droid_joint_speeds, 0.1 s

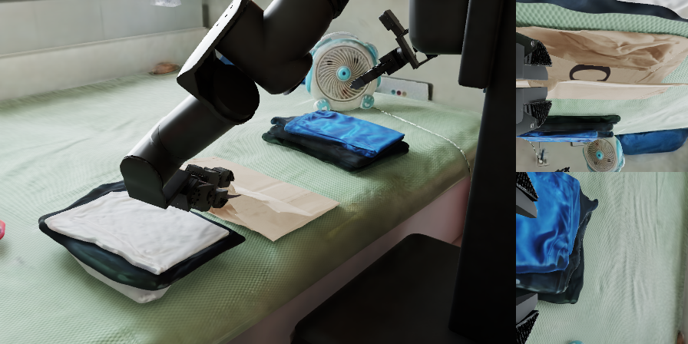R joints 29 -9 -24 -130 -1 40 35, 377 -340 175, 79 21 -58, 26 -96 0, 82. L joints -8 50 -32 -65 80 42 -48, 332 238 60, 33 -86 -39, -2 -42 91, 8. Camera -411 969 527, 61 -69 -38, -75 -66 -1

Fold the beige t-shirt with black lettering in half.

[0.00, 0.00, 0.00, 0.00, 0.00, 0.00, 0.00, 0.00, 0.01, 0.01, 0.00, -0.01, 0.01, 0.00, 0.01, 1.00]
